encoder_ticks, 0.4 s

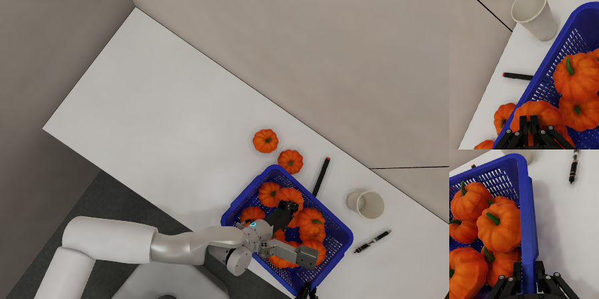R joints -4 23 -1 -122 65 45 -32, 463 -223 92, 78 19 -59, -6 -92 -38, 17. L joints -76 23 78 -82 -45 49 3, 616 -23 166, 70 -34 -63, -70 -51 -50, 5. Camera 566 191 1012, 6 5 -100, 63 -78 0
2000,2308,2031,662,2787,2560,1679,17,1184,2305,2932,1119,1540,2608,2087,5

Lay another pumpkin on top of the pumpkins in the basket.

2000,2308,2031,662,2787,2560,1679,0,1212,2280,2945,1144,1551,2586,2109,0
